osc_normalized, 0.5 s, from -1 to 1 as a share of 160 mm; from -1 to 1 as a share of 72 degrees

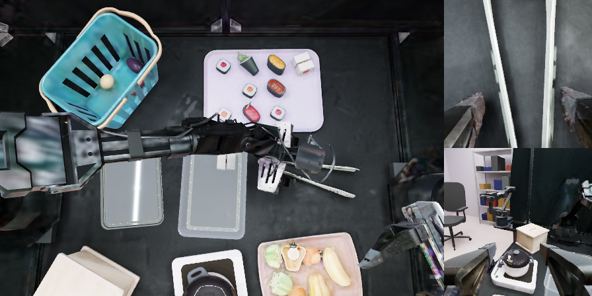R -108 -197 300, -37 93 0, 93 37 3, 55. L 80 -158 26, -17 -64 -75, -97 25 0, 50. Camera -4 -1 707, 18 1 -98, 1 -100 -1

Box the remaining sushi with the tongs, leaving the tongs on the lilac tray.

[0.000, 0.000, 0.000, 0.000, 0.000, 0.000, -1.00, -0.007, 0.020, -0.007, -0.005, 0.002, 0.003, -0.13]
